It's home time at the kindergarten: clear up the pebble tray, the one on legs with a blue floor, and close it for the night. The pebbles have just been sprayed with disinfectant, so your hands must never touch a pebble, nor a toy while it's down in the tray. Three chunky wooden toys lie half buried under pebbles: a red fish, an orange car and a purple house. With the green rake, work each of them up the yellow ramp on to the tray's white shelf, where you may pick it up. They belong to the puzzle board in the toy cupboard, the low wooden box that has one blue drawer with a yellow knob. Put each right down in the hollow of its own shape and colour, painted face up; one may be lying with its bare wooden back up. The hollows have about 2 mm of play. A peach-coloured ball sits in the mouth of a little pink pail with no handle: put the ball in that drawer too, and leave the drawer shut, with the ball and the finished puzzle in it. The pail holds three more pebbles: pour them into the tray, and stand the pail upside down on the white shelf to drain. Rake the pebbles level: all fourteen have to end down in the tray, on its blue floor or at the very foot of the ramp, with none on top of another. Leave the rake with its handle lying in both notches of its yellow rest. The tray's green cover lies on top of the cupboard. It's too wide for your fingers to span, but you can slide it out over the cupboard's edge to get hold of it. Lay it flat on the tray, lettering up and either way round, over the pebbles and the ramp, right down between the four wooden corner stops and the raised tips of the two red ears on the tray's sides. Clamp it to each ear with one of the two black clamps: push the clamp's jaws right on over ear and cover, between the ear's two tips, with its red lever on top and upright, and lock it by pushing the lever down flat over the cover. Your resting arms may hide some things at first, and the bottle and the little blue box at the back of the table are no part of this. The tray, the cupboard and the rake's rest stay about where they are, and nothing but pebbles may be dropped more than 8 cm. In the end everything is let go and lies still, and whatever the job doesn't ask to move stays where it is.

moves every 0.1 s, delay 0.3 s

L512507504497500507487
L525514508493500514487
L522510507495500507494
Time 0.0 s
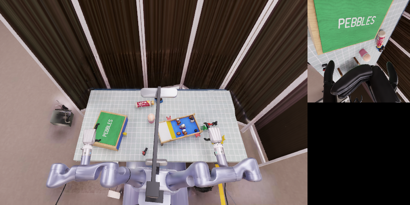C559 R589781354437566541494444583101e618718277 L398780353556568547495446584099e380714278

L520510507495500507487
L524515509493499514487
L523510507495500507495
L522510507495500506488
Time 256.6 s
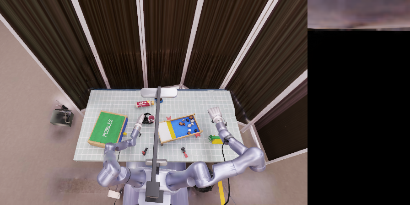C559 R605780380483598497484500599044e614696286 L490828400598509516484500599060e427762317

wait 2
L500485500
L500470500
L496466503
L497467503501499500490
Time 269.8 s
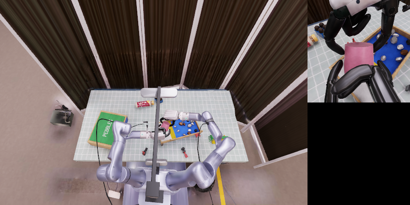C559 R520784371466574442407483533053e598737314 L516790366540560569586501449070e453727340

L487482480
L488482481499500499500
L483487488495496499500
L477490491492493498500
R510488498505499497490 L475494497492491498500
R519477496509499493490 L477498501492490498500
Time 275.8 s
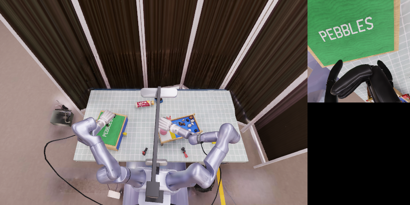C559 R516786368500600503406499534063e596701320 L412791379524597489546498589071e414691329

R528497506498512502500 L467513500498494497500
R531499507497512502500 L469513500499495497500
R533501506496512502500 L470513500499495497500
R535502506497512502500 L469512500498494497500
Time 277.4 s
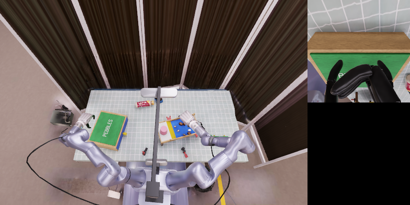C559 R556785375488599492438499579064e605693305 L371804381539592492521500598071e398713322

R508500502500502500500
R507500501499503501500
R508500501
R505500501
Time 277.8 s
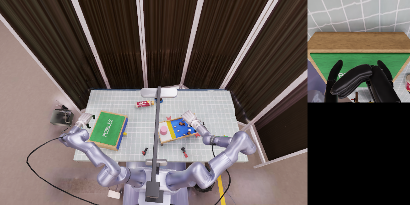C559 R560785375487599491441500581064e605692304 L371804381539592492521500598071e398713322

R502500501
hold
hold
hold
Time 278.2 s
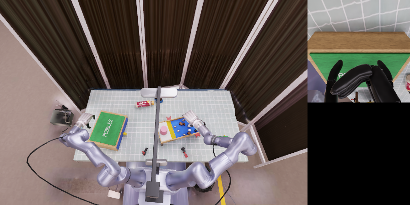C559 R562785376486598490443500582064e606692303 L372804381539592492521500598071e398714322

L500506500
L500511501
L500512500
L499506499
L498505499
L498506500
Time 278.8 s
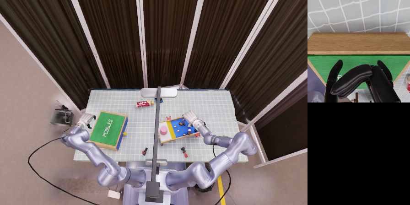C559 R562785376486598490443500582064e606692303 L372807381539592491522500598071e398716322

L499508500
L499507500
L499507500
L499504500
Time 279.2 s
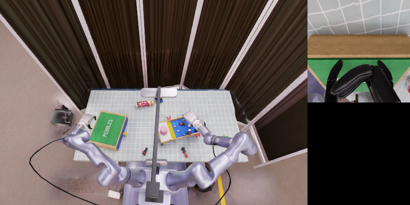C559 R562785376486598490443500582064e606692303 L372809381539592491522500598071e397718322

hold
L498500500
L498500500
hold
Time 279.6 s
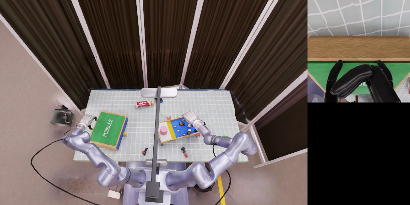C559 R562785376486598490443500582064e606692303 L372811381539592491522500598071e397720321

hold
L499502500
L499504500
L499505499
L499505499
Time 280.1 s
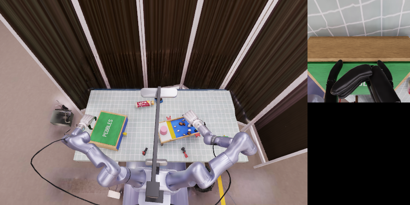C559 R562785376486598490443500582064e606692303 L372812381539592491522500598071e397721321

L500503500
hold
hold
hold
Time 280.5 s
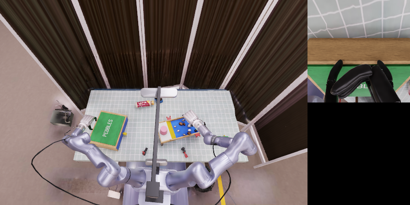C559 R562785376486598490443500582064e606692303 L372813381539592491521500598071e397722321

L503500499
L506499498
L515499500500504499500
L523499502500508499500
L528500503500510499500
L528501503499511500500
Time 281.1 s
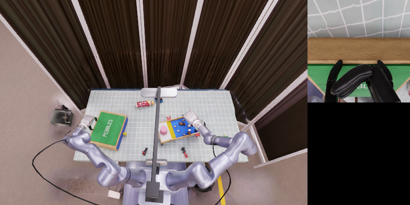C559 R562785376486598490443500582064e606692303 L373813381539592492522500598071e398721322

L527502502499511500500
L525503500499510500500
L519503499499507500500
L518504499498506499500
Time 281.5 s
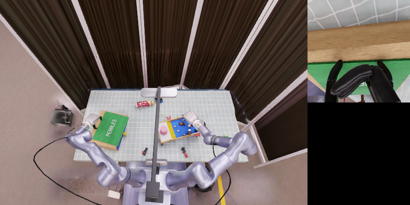C559 R562785376486598490443500582064e606692303 L383812383538592488534499594070e399720323

L500500500500500500500
L500500500500500500500
L498501498
hold
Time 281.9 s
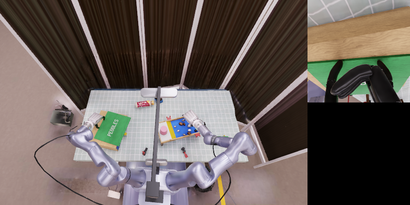C559 R562785376486598490443500582064e606692303 L388812384536592485541499591070e401720325

hold
L499496499499500500500
L498493500499499499500
L493494502498495497500
L490497503498493496500
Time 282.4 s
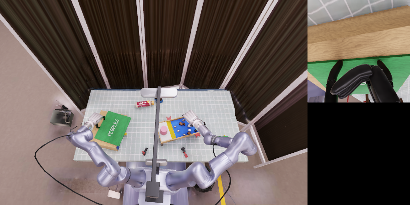C559 R562785376486598490443500582064e606692303 L388812384537592485540499591070e401720325

L492499502499496498500
L494501501499497499500
L496504501499496498500
L497506500
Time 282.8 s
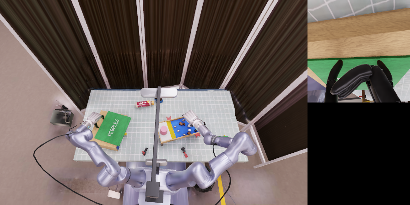C559 R562785376486598490443500582064e606692303 L386810384542589485535500594070e401719325

L498507500
L500505500
L500502500
hold
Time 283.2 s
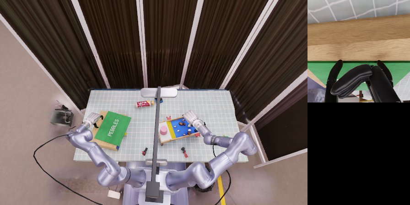C559 R562785376486598490443500582064e606692303 L384812384544589485531501595070e400721324

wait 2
L502500500
L505500499
L506499500
L507499501500503500500
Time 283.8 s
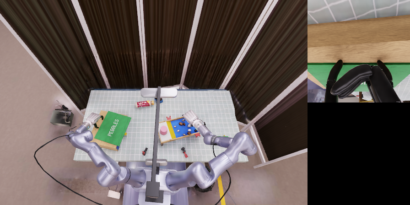C559 R562785376486598490443500582064e606692303 L385813384544589485531500595070e400722324

L507499501500505500500
L508499501500505500500
L507501499500504500500
L508501499500505500500
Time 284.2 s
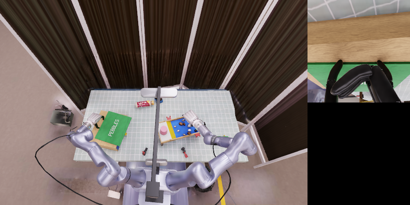C559 R562785376486598490443500582064e606692303 L387813384544589485533500594070e401721325

L509502499499505500500
L509503499499505500500
L510503499499505500500
L510503498499505499500
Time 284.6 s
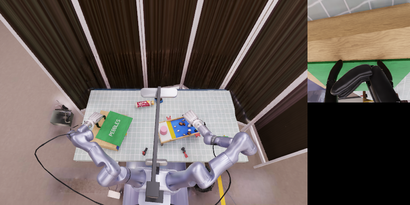C559 R562785376486598490443500582064e606692303 L389812385543589483538499592070e401722325

L510503498499505499500
L510503497499505500500
L509503497499505500500
L510503498499506500500
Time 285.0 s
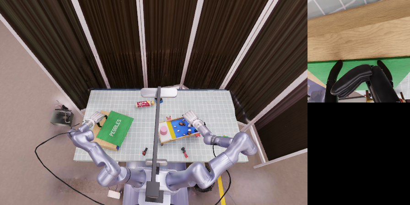C559 R562785376486598490443500582064e606692303 L392812386542589481544499590070e401723325

L510504498499505500500
L510504497499505499500
L500500500500500500500
L500500500500500500500
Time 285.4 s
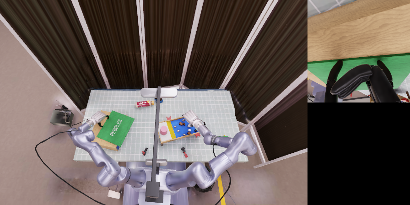C559 R562785376486598490443500582064e606692303 L394812386540589478549499587070e402724325

hold
hold
hold
hold
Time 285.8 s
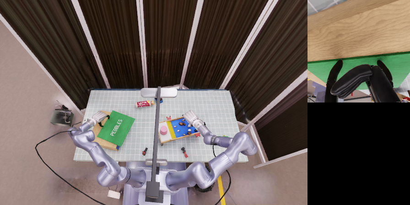C559 R562785376486598490443500582064e606692303 L396812386540589478551499586070e402724325

R485501501496506502493 L496494501
R470502502492511504493 L493488503
R470501501493509504500 L493488504
R471501501493509503490 L495481503501499501500
R468503502491512503490 L498473501501498502500
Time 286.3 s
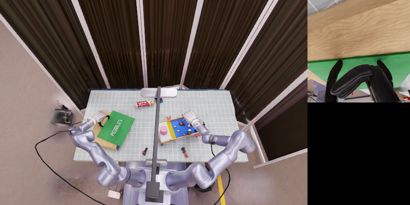C559 R559785376483598487448502586064e602690307 L395811386540589477551500586070e402723325

R471502501493508503500 L498475503
R472501502494508503491 L500477502502497503500
R470503502492512503491 L500476498502494505500
R472502501493508503500 L501478501502494504500
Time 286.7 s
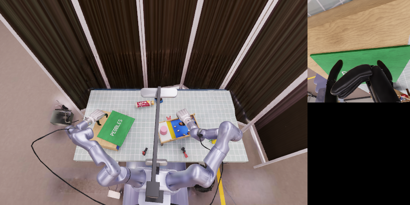C559 R547786377476595480461510592053e589686318 L394803387539589478550500587070e402716326

R472502501493508503491 L501479500502493505500
R469503502491512503490 L501479496503490508500
R471502501493508503500 L501480499503492506500
R471503500493508503500 L502480499503491505500
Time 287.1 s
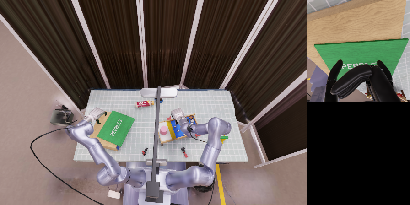C559 R536787378468591474473517595040e576684324 L394796386535592482544501590070e406703328

R469505501491512504500 L500478496503490508500
R472503500493509504500 L502481499503492505500
R473504499492509504500 L501480498503491506500
R470505500490513505500 L501477495503488509500
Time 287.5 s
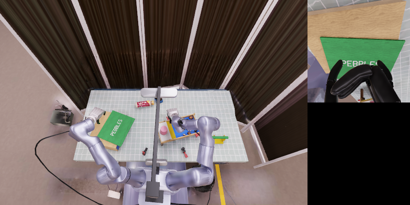C559 R525787380460587470487527595032e564683327 L394789384526596489533502595070e412691327

R464505500490515508500 L503482499503492505500
R466507498490514508500 L501493502502497500500
R470508497489514508500 L498498500
R471508497489515508500
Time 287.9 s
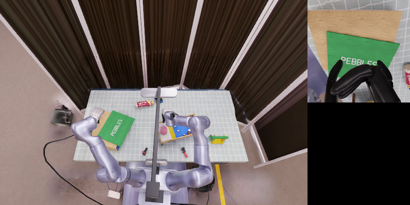C559 R513789380448579468499538593032e554686329 L395781382517598495520501598070e418681326

R474509497489515509500 L500498501
R476510496490514509500 L500498501
R477510495490514509500 L499498501
R478510495490514509500 L499498501
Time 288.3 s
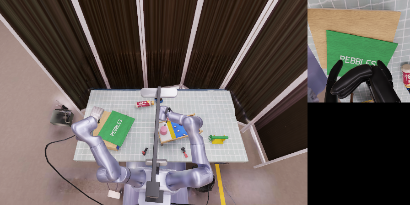C559 R500791380433567469512551585032e548693332 L395781382517598496519501598070e419680325

R479510495490514509500
R480511495490514510500
R481511495490513510500
R482511495490513510500
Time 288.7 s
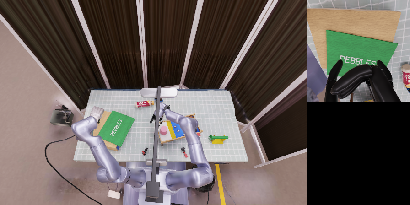C559 R491794380419554476520564575032e544701334 L395781382517598496519500598070e419680325

R482511494491514510500
R483511493491514510500
R483511494491513511500
R484511495491514511500
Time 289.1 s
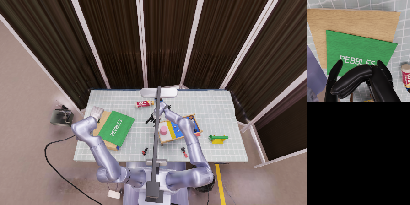C559 R482797379408538488523575561032e543709335 L395780382517598497519500598070e419680325

R484511494492514511500
R484511494492513512500
R485511493492513512500
R485512493491513511500
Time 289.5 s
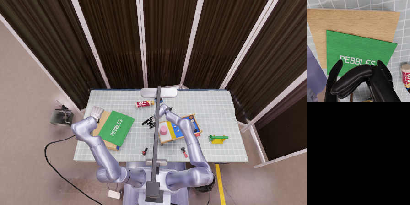C559 R476801377403523504522585547032e545715336 L395780382517598497518500598070e419680325

R484511492492512511500
R484511493492514511500
R485511493492513511500
R485511493492513512500
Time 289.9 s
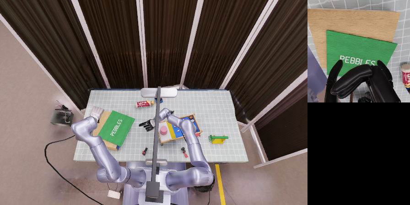C559 R469805375403508521515593534032e548721336 L395780382517598497518500598070e419680325

R484511493491513512500
R484511492492513511500
R485510493492513510500
R488509493494509509500
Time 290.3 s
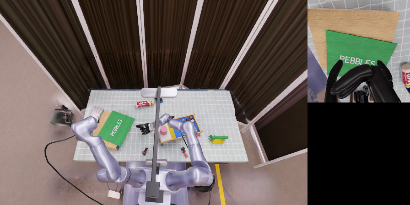C559 R463809374409495540504598522032e550728335 L395780382517598497518500598070e419680325

R491508495495507507500
R495505497497505504500
R495504498498504503500
R495504497497504504500
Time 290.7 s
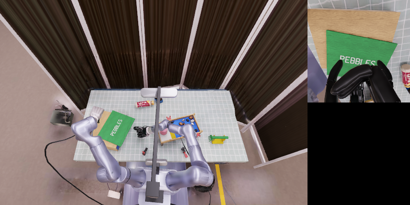C559 R457812372418488555494599512032e551735333 L395780382517598497518500598070e419680325

R494505496496505504500
R494505497496506505500
R494505497497505505500
R497504497498504503500
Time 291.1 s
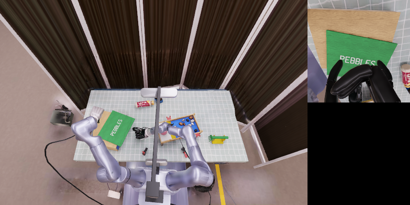C559 R455813371422486561489599509032e551739332 L395780382517598497518500598070e419680325

R498502499
R500501498
hold
hold
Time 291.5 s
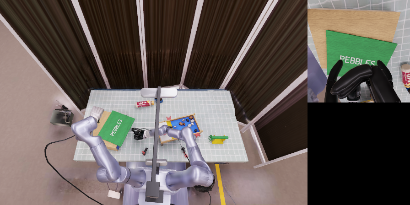C559 R453815371428484567484598506032e550742331 L395780382517598497518500598070e419680325

hold
hold
R492501503
R486502505
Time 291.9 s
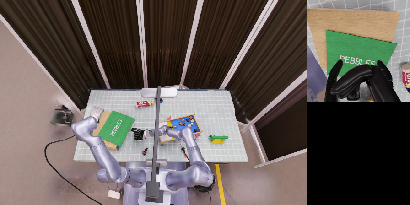C559 R453815370428483567484598507032e550742331 L395780382517598497518500598070e419680325

R484501503
R487502500
R492501500
R493502500
R493502501
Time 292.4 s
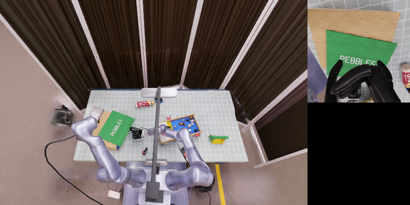C559 R449815373428483567484598508032e545744329 L395780382517598497518500598070e419680325

R492501500
R492501500
R492501500
R495501499
